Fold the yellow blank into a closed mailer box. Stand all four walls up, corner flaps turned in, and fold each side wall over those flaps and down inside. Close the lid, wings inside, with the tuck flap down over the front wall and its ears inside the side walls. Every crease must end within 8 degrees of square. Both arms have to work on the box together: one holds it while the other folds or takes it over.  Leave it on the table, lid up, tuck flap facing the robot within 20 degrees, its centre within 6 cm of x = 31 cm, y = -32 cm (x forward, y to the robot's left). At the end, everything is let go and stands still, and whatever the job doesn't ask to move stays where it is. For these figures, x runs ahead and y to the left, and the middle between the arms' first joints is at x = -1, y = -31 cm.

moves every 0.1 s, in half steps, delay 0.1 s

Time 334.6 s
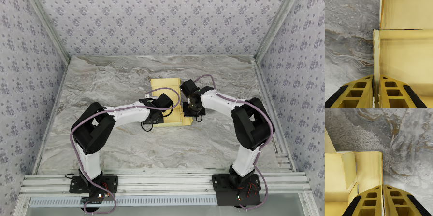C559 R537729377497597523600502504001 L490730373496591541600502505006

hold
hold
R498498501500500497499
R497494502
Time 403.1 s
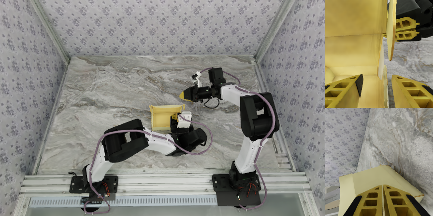C559 R522707389409540509541586531000 L522715372494524597600506504039

L519496521497508492500
L521498519497510492500
L519502521497508492500
L519502523497508492500
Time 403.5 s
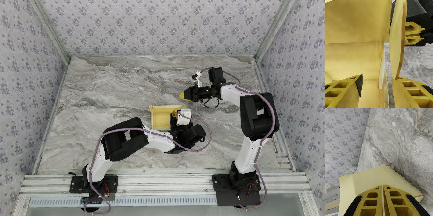C559 R522707389409540509541586531000 L522715374495524597600505504039

L520500522497508492500
L522496515497508492500
L523492510498508491500
L525490506498508491500
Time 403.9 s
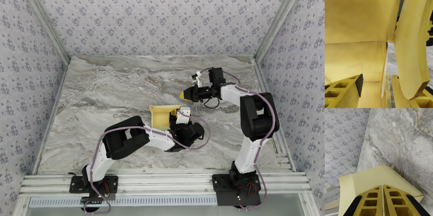C559 R522707389409540509541586531000 L521717376494524597600507505039

L525490506500508490500
L525490506498508491486
L525490506498508491486
L522492505498506491492
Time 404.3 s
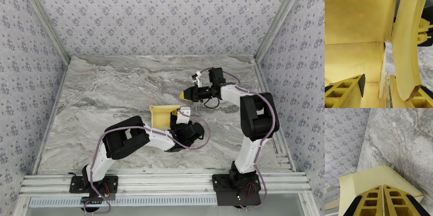C559 R522707389409540509541586531000 L522717376495524597600506503030

L518490506499504493500
L511492504501502494500
L502496503
L500498503500500500490
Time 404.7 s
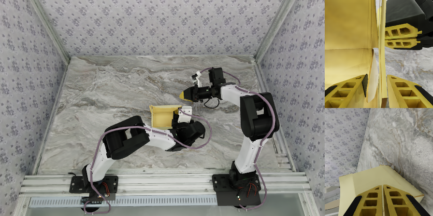C559 R522707389409540509541586531000 L525716377499525597600502501026

L498500501500500500490
L497500500500500500494
hold
hold
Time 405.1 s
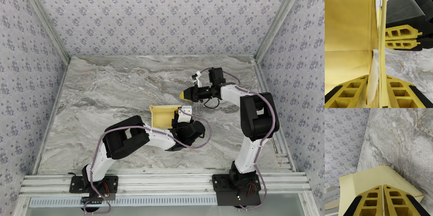C559 R522707389409540509541586531000 L525716377499525597600502501016

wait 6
L499500498500500500493
L499502498500500500493
hold
hold
hold
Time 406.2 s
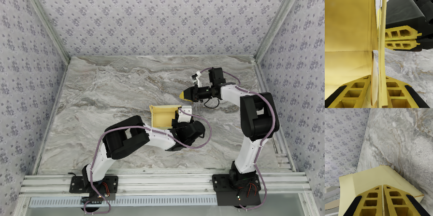C559 R522707389409540509541586531000 L525716377499525597600502501009

hold
hold
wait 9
L500498500500500500491
L500498500500500500491
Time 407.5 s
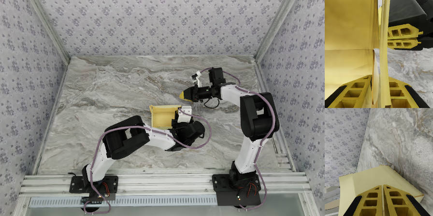C559 R522707389409540509541586531000 L525716377499525597600502501005

hold
hold
hold
hold
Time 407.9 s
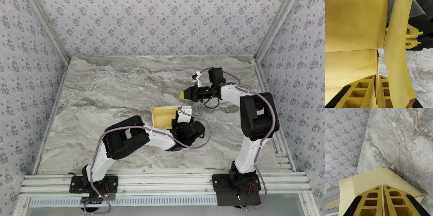C559 R522707389409540509541586531000 L524716377499525597600502501001

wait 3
L500500500500498500499
L500500500500494500499
L500500500500492500499
L501498502500490500499
L500498503501488502499
L500500503501488502499
L497500502502488503499
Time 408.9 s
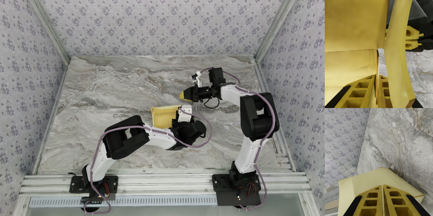C559 R522707389409540509541586531000 L525715377497526596600501503001

L497502502502490503499
L496502501502492503499
L498500501504494502499
hold
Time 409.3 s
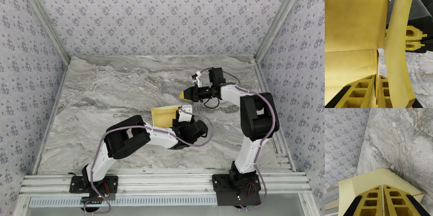C559 R522707389409540509541586531000 L524716377493526596600502506001

hold
hold
L503498498
L503498498
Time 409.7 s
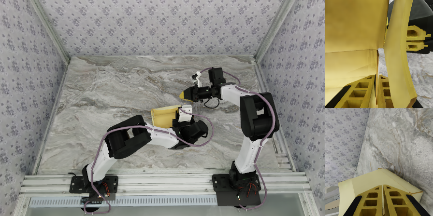C559 R522707389409540509541586531000 L524716378492525597600503508001

L503498498
L503498498
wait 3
L501500502499498498499
L503500500499494496499
L503500500501492494499
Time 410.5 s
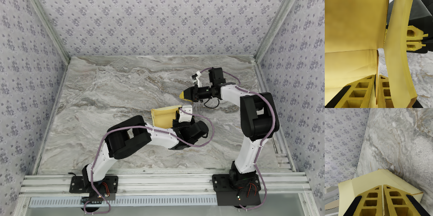C559 R522707389409540509541586531000 L524715377492525597600502508001

L499504498500490497499
L493510498499490498499
L492510499500490500499
L492510499498492501499
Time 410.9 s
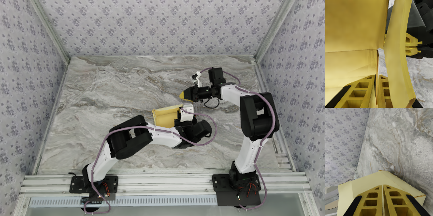C559 R522707389409540509541586531000 L526715378489524596599498512001

L492510499
L493510498
L493510498
L494508499
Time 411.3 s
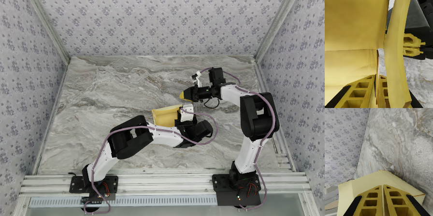C559 R522707389409540509541586531000 L525715378486525596599498515001

L497504500
hold
hold
hold
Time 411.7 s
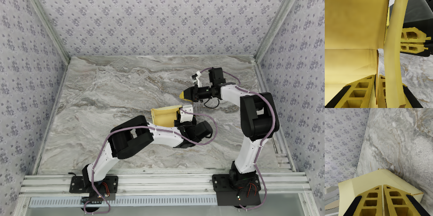C559 R522707389409540509541586531000 L524716377486525596599499515001

hold
L501500502502500499523
L500498500502500499523
L500500500502500499516
hold
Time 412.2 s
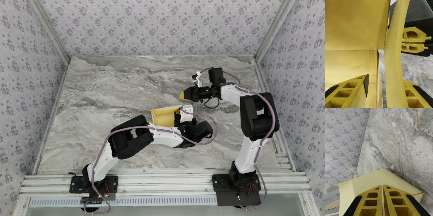C559 R522707389409540509541586531000 L524716377486525596599500515023

hold
hold
L501498492
L500498484
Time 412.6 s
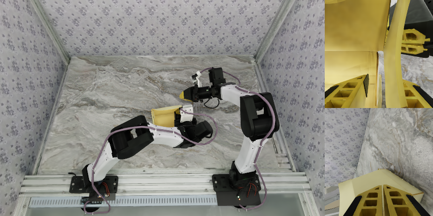C559 R522707389409540509541586531000 L525716378486524596599498515023

L504492463
L506488447
L505482435
L502476435
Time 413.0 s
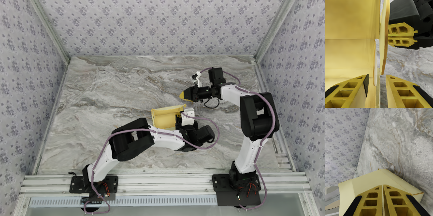C559 R522707389409540509541586531000 L527715372487524596599498514023

L470476437
L437478440499494506500
L430478453499494506500
L411470466501494504508
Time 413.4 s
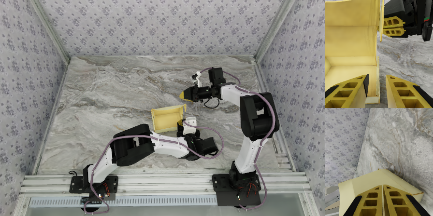C559 R522707389409540509541586531000 L526716362488525596599498513023

L402462473501494502508
L407464479503494500505
L411466484503496500505
L416472487503496500505
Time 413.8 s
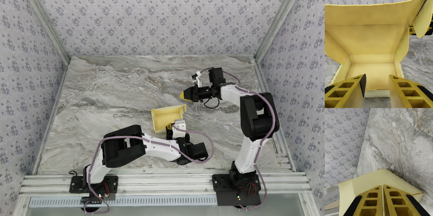C559 R522707389409540509541586531000 L513715358485525596599500516033

L417476489
L442472495505496496500
L453474504503496495500
L456476512503496495500
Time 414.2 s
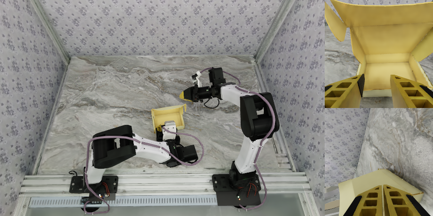C559 R522707389409540509541586531000 L504715356484524596599502516035

L453480512
L458478515
L464478516
L467478513
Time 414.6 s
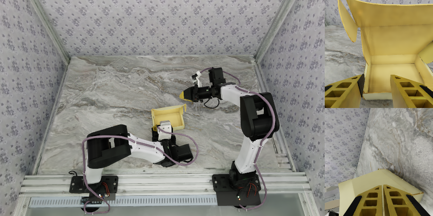C559 R522707389409540509541586531000 L500715357484524596599502516035

L469480512
L469480512
L469482512
L473482508
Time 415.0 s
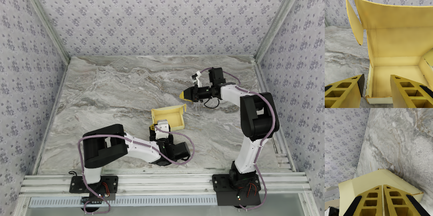C559 R522707389409540509541586531000 L497715358484523596599502516035

L479482506
L484482505
L482484504
L482484504
